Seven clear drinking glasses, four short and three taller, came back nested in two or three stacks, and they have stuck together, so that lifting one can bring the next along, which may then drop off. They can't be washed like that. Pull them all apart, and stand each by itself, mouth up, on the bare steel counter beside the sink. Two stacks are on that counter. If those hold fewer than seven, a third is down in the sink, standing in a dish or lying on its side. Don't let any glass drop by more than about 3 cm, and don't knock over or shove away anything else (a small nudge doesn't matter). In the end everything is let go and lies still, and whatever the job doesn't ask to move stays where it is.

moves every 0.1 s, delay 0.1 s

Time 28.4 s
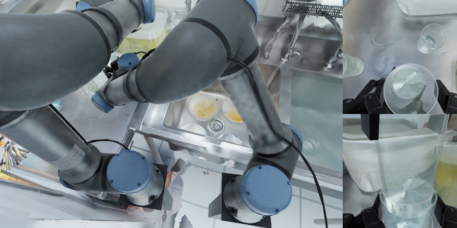C559 R416658425436514576576500564064 L418638422467594511532500595067

R501501500500500500517 L500484501
R500501500500500500514 L500484501
L500489501
L501490501
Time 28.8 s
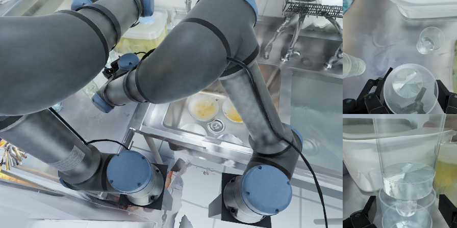C559 R416658425436514576577500564081 L418633423467594511532500595067

L502490502
L502489502
R509490489 L511481507500504500490
R518480479 L520473512500508500490
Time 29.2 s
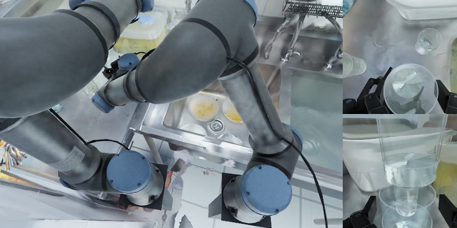C559 R416658425436514576576500564081 L419630423467594511533501594067

R515481482 L517477511500507500490
R506490493 L507490505
hold
hold
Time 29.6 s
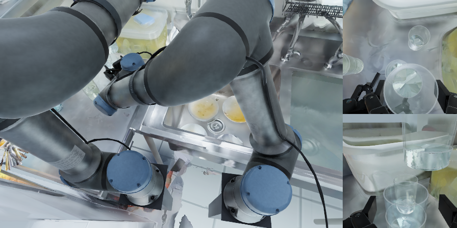C559 R420654420436514576576500565081 L423624426468594513539501592067

hold
R505508494
R517528479
R529545465
R529541467
R516522482
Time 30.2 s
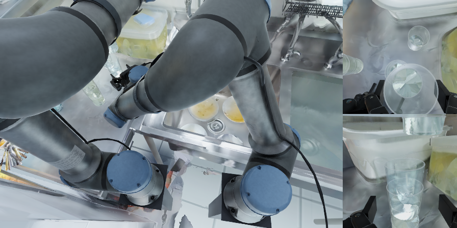C559 R427664412436514576576500564081 L423624426468594513539501592067

R504506495
hold
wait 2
L510502497502503499490
L532508489506511497490
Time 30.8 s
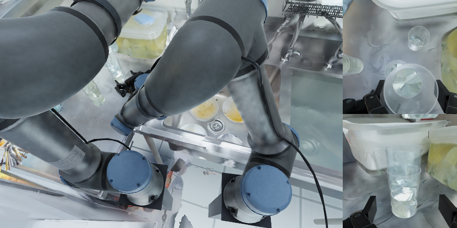C559 R430667409436514576576500564081 L423624426468594513539500592067

L552514481509519495490
L548513480509519495490
L525507489505510497490
L507502497501503499490
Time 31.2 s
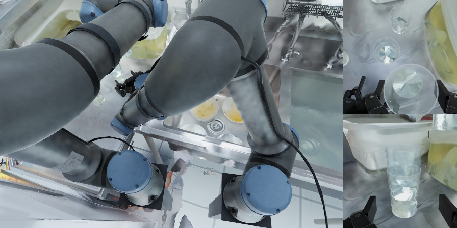C559 R429667409436514576576500564081 L439628420477593529556489582067

hold
hold
hold
L502511507499502501490
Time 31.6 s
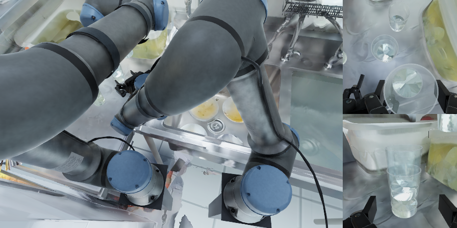C559 R429667409436514576576500564081 L439628420477593528556489582067

L506538524498507502490
L510572542496514504490
L511596547494518505490
L509597538493517505490
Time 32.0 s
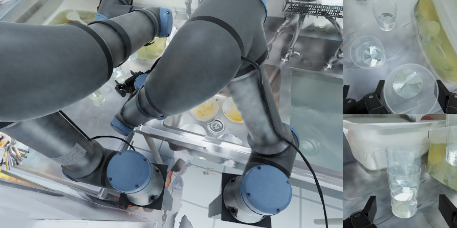C559 R429667409436514576576500564081 L442649432477593527568495573067

L505572523495512504490
L502536509498506502490
L500509502
hold
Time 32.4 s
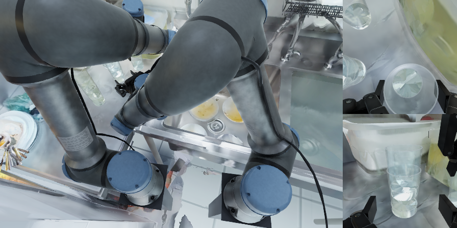C559 R429667409436514576576500564081 L443667438477594526575500566067

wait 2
L500505500
L500511500
L500512499
L500510499
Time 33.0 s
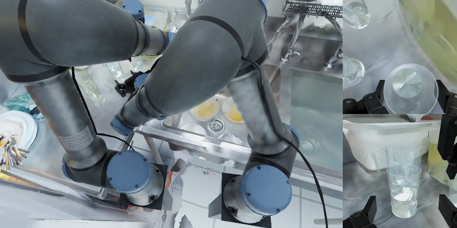C559 R429667409436514576576500564081 L443669438477594526575500566067

L500505499499500500514
L500503500499500500514
L500501500500500500514
L500501500500500500510
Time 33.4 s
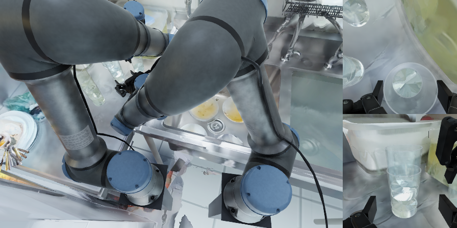C559 R429667409436514576576500564081 L443670438477594526575500566076

hold
hold
hold
hold
